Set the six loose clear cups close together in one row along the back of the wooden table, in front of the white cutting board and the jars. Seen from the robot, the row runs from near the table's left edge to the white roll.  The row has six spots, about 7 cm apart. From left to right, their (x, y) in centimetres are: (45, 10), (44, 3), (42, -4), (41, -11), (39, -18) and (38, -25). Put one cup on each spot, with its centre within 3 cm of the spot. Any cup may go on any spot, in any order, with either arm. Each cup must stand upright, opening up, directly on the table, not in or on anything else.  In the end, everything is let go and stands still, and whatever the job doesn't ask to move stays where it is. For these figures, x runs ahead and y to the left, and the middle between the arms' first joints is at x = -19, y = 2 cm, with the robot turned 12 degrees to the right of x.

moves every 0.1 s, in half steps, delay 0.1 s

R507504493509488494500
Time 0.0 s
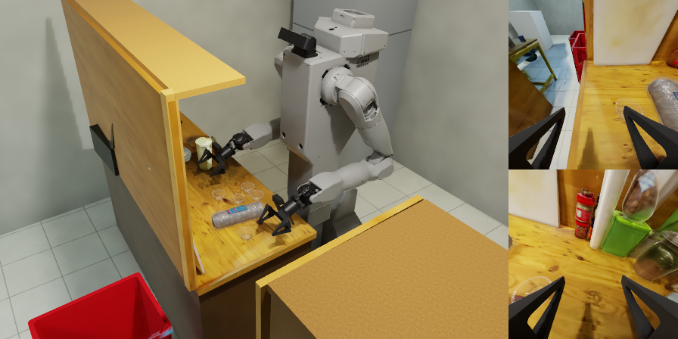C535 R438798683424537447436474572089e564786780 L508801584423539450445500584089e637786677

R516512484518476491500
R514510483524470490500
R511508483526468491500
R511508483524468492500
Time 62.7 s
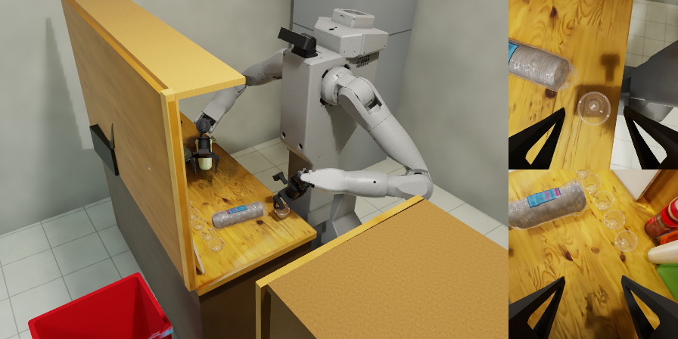C535 R442796671505585447400500492089e473750803 L527809635464585538572499569090e655765604

hold
L502498504
L503498502
hold
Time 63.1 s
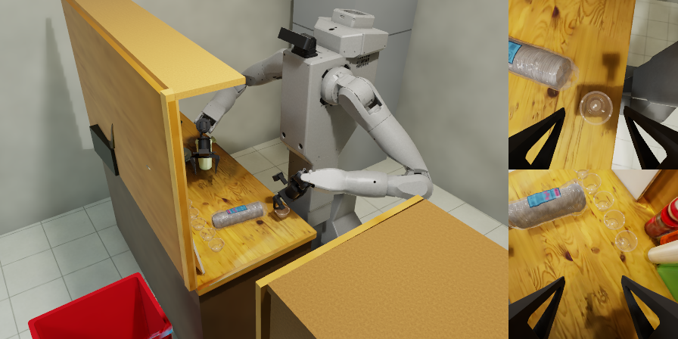C535 R442796671505585447400500492089e473750803 L527809635464585538572500569090e655765605

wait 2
L501516506
L500536510
L500546510
L502552508
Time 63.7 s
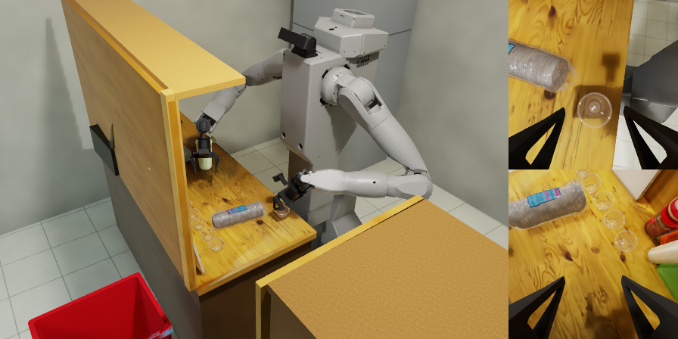C535 R442796671505585447400500492089e473750803 L527814637464585539573499569090e655766607

L499538502
L498528499e502512523
L498514499499498502468e502508518
L499506502499498502468
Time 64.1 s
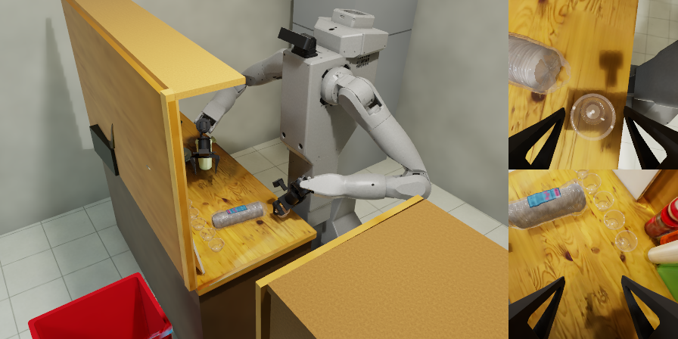C535 R442796671505585447400500492089e473750803 L527819637463585538573500569083e655768609

L501502503500500500481
hold
hold
hold
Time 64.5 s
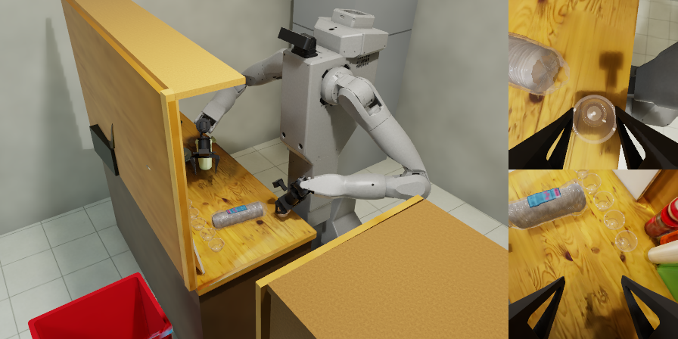C535 R442796671505585447400500492089e473750803 L527819637463585539572500569061e655768611

L499496497500500500507
L499492497
L499478497
L499466497
L498458499
L500462500e499502502
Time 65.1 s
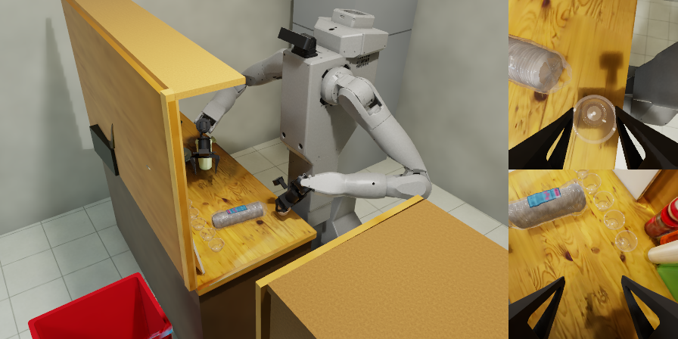C535 R442796671505585447400500492089e473750803 L527816637463585539572500569061e655768610

L498476499e498504506
L495490497
hold
hold
